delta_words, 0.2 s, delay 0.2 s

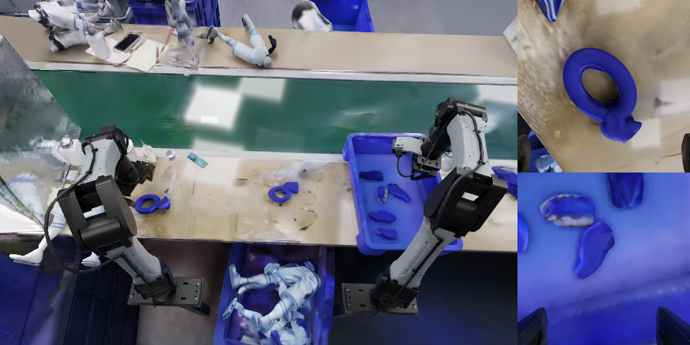R 499 769 459, -1 100 -2, 32 2 95, 70. L -366 823 398, 3 100 -4, 36 3 93, 97. Camera 922, 1 87 50, 100 -1 0

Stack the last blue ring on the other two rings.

R right 0 open 1 L right 36 up 14 away 8 tipaway 2 cw 36 open 1
